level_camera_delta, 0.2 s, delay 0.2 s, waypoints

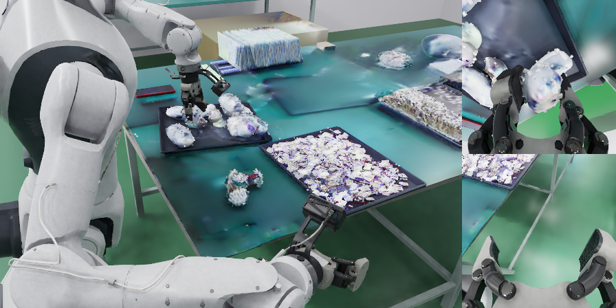R 201 566 562, 62 34 70, 75 0 -66, 121. L -122 581 1204, 7 100 -5, -35 -2 -94, 46. Camera 690, 0 52 85, 100 0 0

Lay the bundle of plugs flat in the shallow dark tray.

R500501500501500500500 L426506597499491500455
